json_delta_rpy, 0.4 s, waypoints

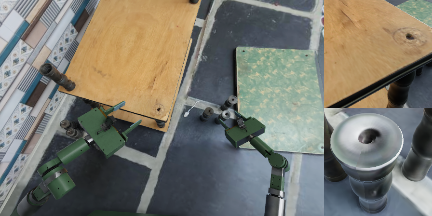R 729 -397 144, 71 40 -58, 49 -87 0, 86. L 660 43 416, 67 -66 -34, -71 -71 -1, 86. Base. Camera 508 -103 1009, 29 5 -96, 5 -100 -4

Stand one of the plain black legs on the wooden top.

{"right": {"position": {"x": 11.3, "y": 6.5, "z": -16.4}}, "base": {"forward": -0.1, "left": 0.0, "turn_left": 0.0}}
